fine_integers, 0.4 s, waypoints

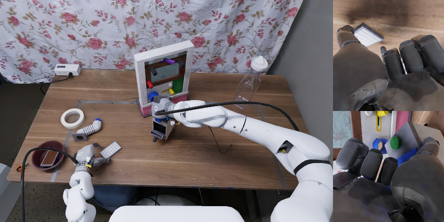R 562 9 179, 58 -30 -76, -47 -88 -1, 70, tips -49 -129 235, -47 -216 236, -13 -144 135, 8 -147 132, 29 -154 129. L 420 305 18, 25 -24 -94, 71 71 1, 69, tips -68 127 226, -69 210 226, -25 147 126, -5 153 128, 13 161 121. Camera -9 17 968, 59 -1 -81, 1 -100 2
56197,929,17941,27180,-6930,10135,6993,-4860,-12909,23500,-4720,-21612,23566,-1269,-14353,13462,785,-14700,13169,2857,-15373,12891,41980,30504,1802,10796,25914,-1796,6909,-6826,12654,22587,-6946,20966,22590,-2493,14733,12596,-513,15347,12813,1278,16078,12053

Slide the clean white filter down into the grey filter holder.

56186,957,17942,27203,-6925,10127,2694,-4862,-12904,23500,-4698,-21560,23574,-1274,-14362,13449,785,-14700,13169,2857,-15373,12891,42002,30188,751,10791,25885,-1833,7178,-6820,12671,22589,-6937,20942,22593,-2494,14733,12595,-513,15347,12812,1278,16078,12053
